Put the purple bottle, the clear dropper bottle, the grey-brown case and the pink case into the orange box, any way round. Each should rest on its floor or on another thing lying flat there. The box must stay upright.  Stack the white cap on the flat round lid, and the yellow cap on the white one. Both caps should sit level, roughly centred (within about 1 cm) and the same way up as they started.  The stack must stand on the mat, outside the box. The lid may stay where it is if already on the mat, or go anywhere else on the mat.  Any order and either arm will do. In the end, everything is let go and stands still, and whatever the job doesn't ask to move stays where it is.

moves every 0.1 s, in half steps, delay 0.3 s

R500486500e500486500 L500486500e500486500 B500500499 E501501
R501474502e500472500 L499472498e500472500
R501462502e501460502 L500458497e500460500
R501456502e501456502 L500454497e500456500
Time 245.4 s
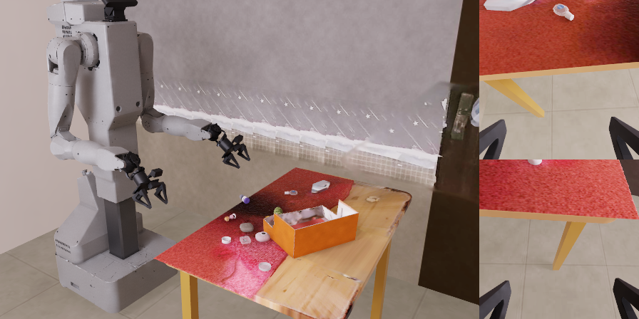C520 R416701659558563448443487419089e299670755 L503700773569561461442514420089e375670855 E500544

R501456502e500454500 L499452498e500454500
R501456502e500454500 L499452498e500454500
R500456500e500454500 L500452497e500454500
R501456502e500454500 L499454498e500454500
R501456502e500454500 L499452498e500454500
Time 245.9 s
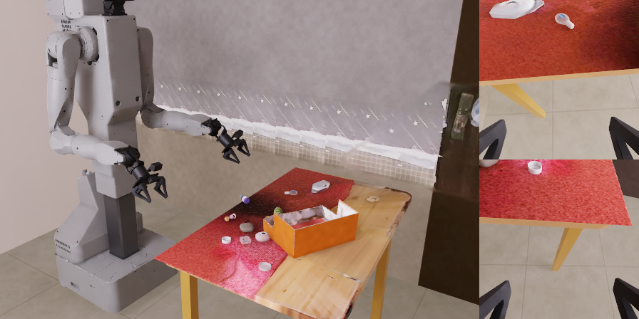C520 R416694659558563448443487419089e299663755 L503693773569561461442514420089e375663855 E500544

R501454502e501454502 L500452497e500454500
R501454502e501454502 L499454498e500454500
R501456502e501454502 L499452498e500454500
R501456502e500454500 L499452498e500454500
R501456502e500454500 L499452498e500454500
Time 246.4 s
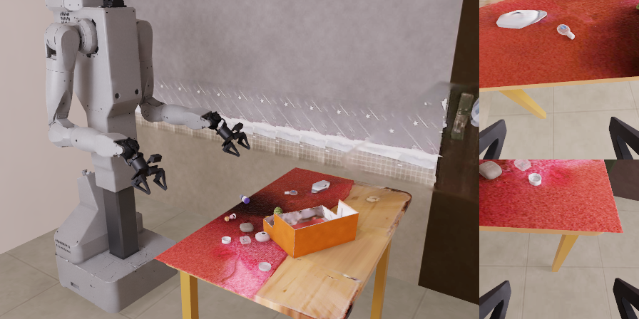C520 R416685659558563448443486419089e299654755 L503684773569561461442514420089e375654855 E500544

R501456502e500454500 L499454498e500454500
R501456502e500454500 L500454500e500454500
R501454502e500454500 L500454500e500454500
R500454500e500454500 L499454498e500454500
R500460500e501460502 L500460500e500460500
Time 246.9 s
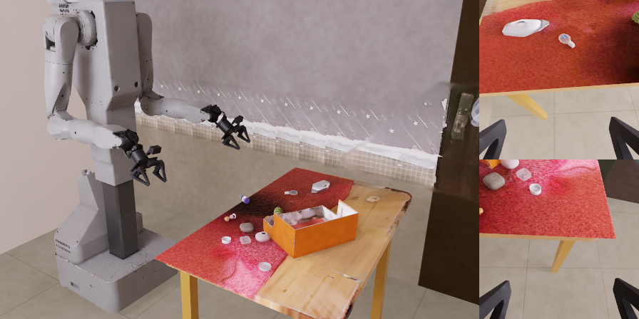C520 R416677659558563448443486419089e299646755 L503675773569561461442514420089e375646855 E500544

R501476502e501474502 L499474498e500474500
R501488502e500486500 L499486498e500486500
R500494500e500494500 L500494500e500494500
R500496500e500496500 L500496500e500496500
Re500496500 L500496500e500496500
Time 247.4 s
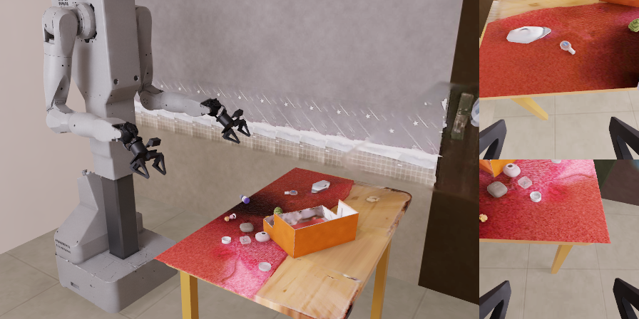C520 R416670659558563448443486419089e299639755 L503668773569561461442514420089e376639855 E500544

hold
L499496498
L499496498
L499496498
L500496500
L500496500
L500496500
L500496500
L501496502
L500496500
L500496500
hold
L502496499
L502496499
L500496500
hold
L502496499
L502496499
L500496500
hold
L502496499
L502496499
L500496500
hold
L500496500
R500496500 L502496499 B504502500
L502496499 B509505500
L500496500 B513507500
B516509500
L502496499 B517510500
B518510500
R501496502 L500496500 B518510500
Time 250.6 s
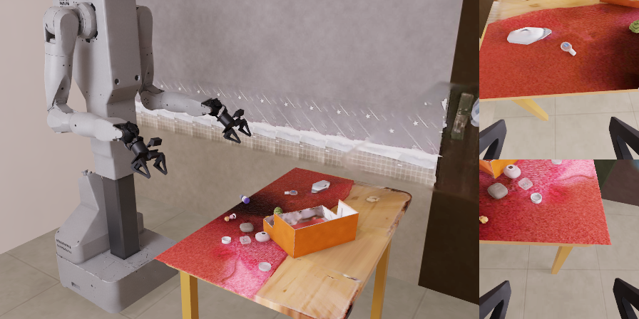C520 R418669659558563448443486419089e301638755 L504668773569561461442514420089e377638855 E500544

B518510500
L502496499 B518510500
L502496499 B518510500
R499496498 B518510500
B518510500
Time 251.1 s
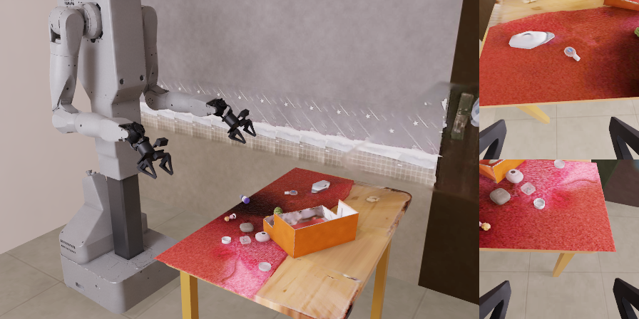C520 R424669658558563448443486419089e307638754 L510668772569561461442514420089e383638854 E500544

B518510500
B517510500
B517510500
L500496500 B517510500
B518510500
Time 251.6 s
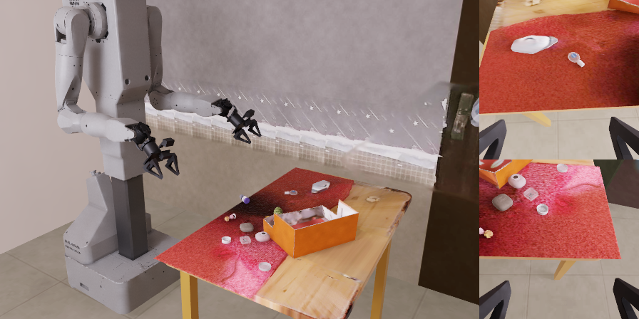C520 R430669657558563448443486419089e313638753 L517668771569561461442514420089e389638853 E500544

B518510500
R500496500 B518510500
B518510500
L500496500 B518510500
B518510500
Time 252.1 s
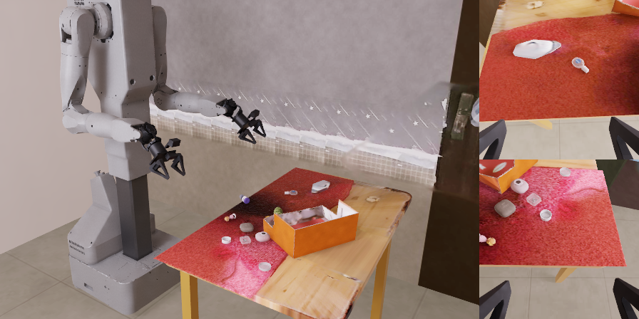C520 R436669656558563448443486419089e319638752 L523668770569561461442514420089e395638852 E500544

B518510500
L500496500 B518510500
R500496500 L500496500 B517510500
R501496502 B517510500
B517510500
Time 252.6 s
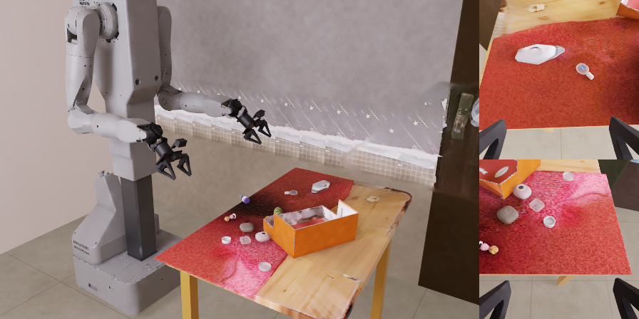C520 R442669655558563448443486419089e325638751 L529668769569561461442514420089e401638851 E500544

R500496500 L500496500 B518510500
R499496498 L500496500 B518510500
R500496500 L500496500 B518510500
B518510500
B518510499
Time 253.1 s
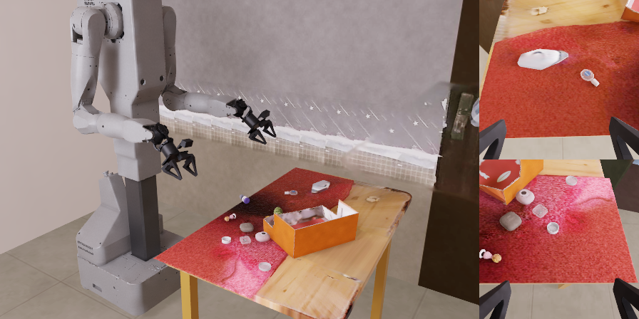C520 R448669655558563448443486419089e331638750 L535668769569561461442514420089e407638851 E500544

B518510500
B518510500
R502496499 B518510500
B518510500
R500496500 B517511500
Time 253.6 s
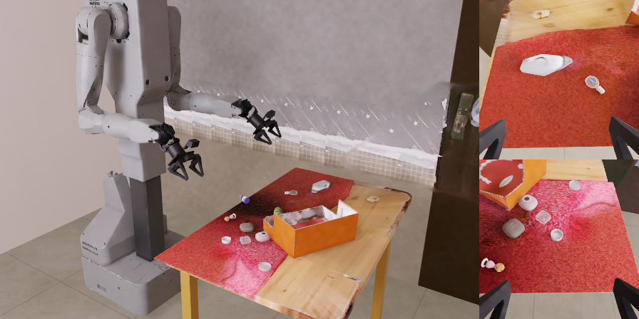C520 R454669654558563448443486419089e337638749 L541668768569561461442514420089e413638850 E500544

R500496500 B517511500
L500496500 B517510500
B518510500
R499496498 B518510500
B518510500
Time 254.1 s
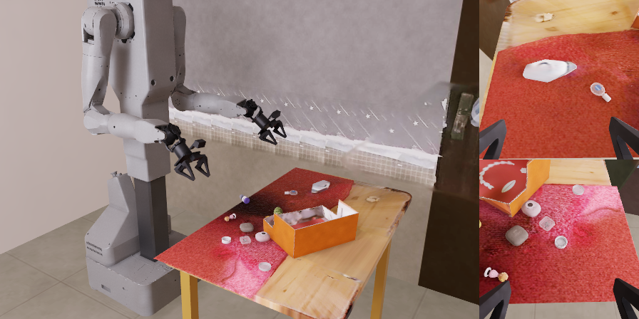C520 R460669653558563448443486419089e343638749 L547668767569561461442514420089e420638849 E500544

R500496500 B518510500
B518510500
B518510500
B518510500
B518510500
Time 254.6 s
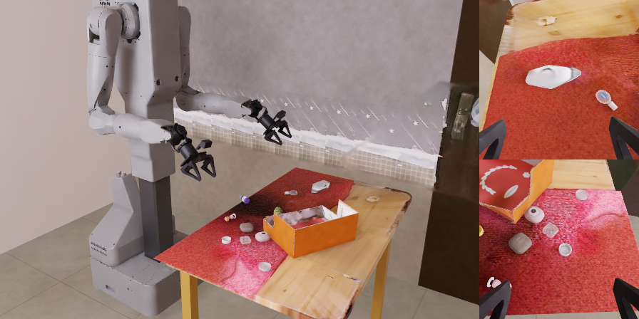C520 R466669652558563448443486419089e349638748 L553668766569561461442514420089e426638848 E500544

B518510500
R500496500 B517510500
B517510500
L500496500 B517510500
L500496500 B518510500
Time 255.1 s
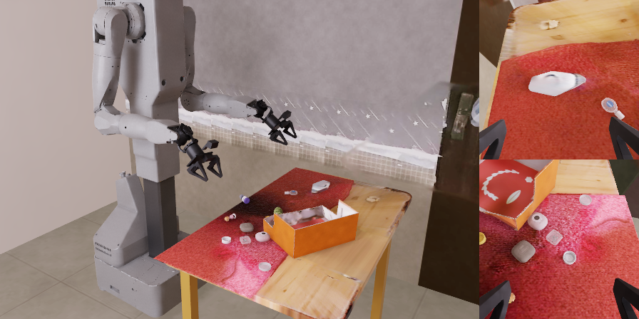C520 R472669651558563448443486419089e355638747 L559668765569561461442514420089e432638847 E500544

L500496500 B518510500
B518510500
B518510500
B518510500
B518510500
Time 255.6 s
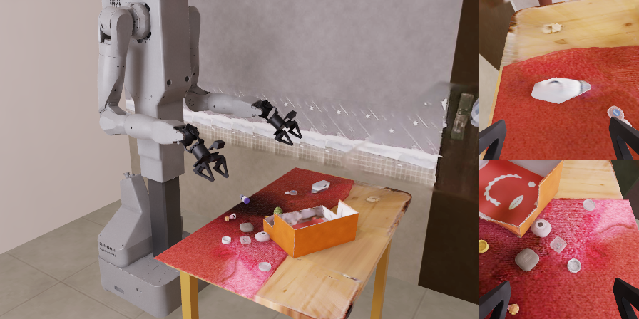C520 R478669650558563448443486419089e361638746 L565668764569561461442514420089e438638846 E500544

L500496500 B518510500
B518510500
L500496500 B517510500
R500496500 L499496498 B517510500
L500496500 B517510500
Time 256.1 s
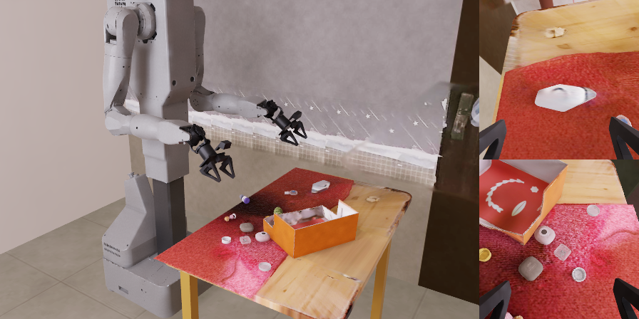C520 R484669649558563448443486419089e367638745 L571668763569561461442514420089e444638845 E500544

L500496500 B518510500
L502496499 B518511500
R500496500 L500496500 B518511500
B518511500
B518510500
